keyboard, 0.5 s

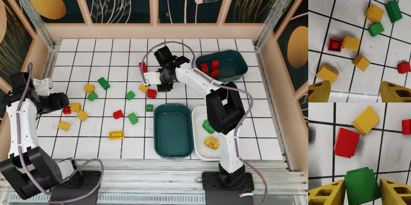R 20 869 575, -25 92 29, -9 -33 94, 36. L -391 794 433, 14 88 46, 95 -25 20, 53. Camera 964, -1 88 48, 100 1 0

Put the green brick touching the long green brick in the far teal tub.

R> d48 r5 w21 i3 e6 l1 x36
